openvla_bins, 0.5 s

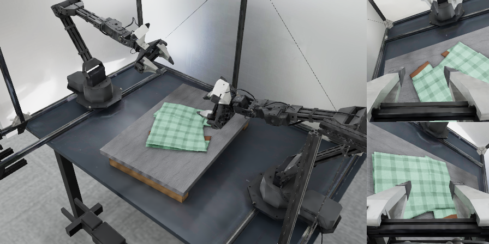R 67 -58 1244, -73 -7 68, 38 -87 32, 55. L -65 -204 1352, 78 60 -17, -62 70 -37, 55. Camera 989, 0 -79 -62

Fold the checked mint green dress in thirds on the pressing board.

124 143 151 139 151 58 205 173 143 132 176 120 151 197
